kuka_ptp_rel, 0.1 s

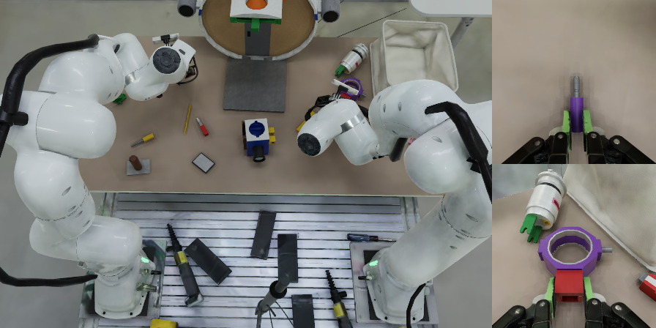R joints 34 5 -3 -145 -98 131 146, 512 -269 21, 75 -44 -50, -50 -86 0, 31. L joints -6 10 -4 -133 54 164 -75, 596 282 23, 49 12 -86, 25 -97 1, 15. Camera -245 18 1165, 42 2 -91, 2 -100 -1

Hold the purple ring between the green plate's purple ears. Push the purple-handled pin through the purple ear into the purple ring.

R: GRIP(0.0)
L: PTP_REL {A1 0.19, A2 -2.29, A3 -1.03, A4 -0.48, A5 -4.21, A6 -1.96, A7 4.76}
L: GRIP(0.3)
